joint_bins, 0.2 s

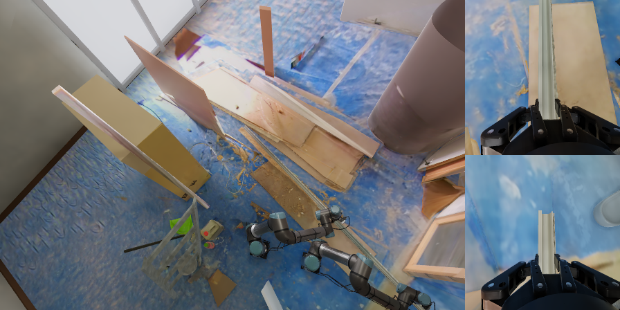R joints -14 -49 76 -124 -92 -157, -58 -1002 68, -7 -12 -99, -81 59 -1, 39. L joints 26 -56 81 -121 -99 -118, 400 -375 104, -10 -15 -98, -81 59 -1, 39. Camera -1 7 2595, 30 25 -92, 25 -95 -17

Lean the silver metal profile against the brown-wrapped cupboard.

125 119 135 136 140 131 0 129 123 108 151 141 135 1
